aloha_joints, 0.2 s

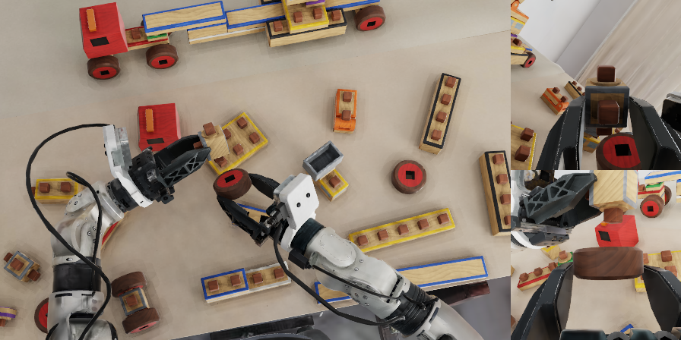R joints -26 -35 34 -22 58 17 -11, 316 17 105, 67 72 -17, 66 -69 -30, 51. L joints -45 34 -13 33 -66 29 -60, 370 61 146, 40 -89 22, -77 -19 61, 31. Camera 70 17 929, 31 -3 -95, -10 -100 0
[-0.779, 0.597, -0.234, 0.581, -1.144, 0.498, -1.054, 0.38, -0.447, -0.618, 0.586, -0.378, 1.016, 0.292, -0.185, 0.63]

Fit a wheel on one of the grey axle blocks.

[-0.765, 0.584, -0.224, 0.586, -1.163, 0.501, -1.057, 0.00, -0.464, -0.561, 0.607, -0.313, 0.980, 0.254, -0.170, 0.13]
